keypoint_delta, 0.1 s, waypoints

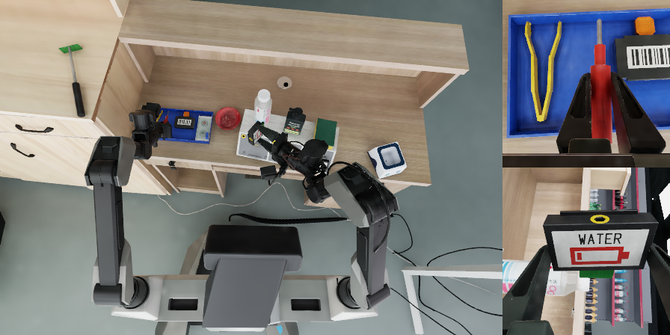R 34 743 363, -80 5 60, -6 -100 0, 76. L -311 960 510, 11 66 74, 99 -2 -13, 16. Camera 1018, 1 94 33, 100 -1 0

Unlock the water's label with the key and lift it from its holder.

R499501499499459502504539502 L489516513486502501517502497
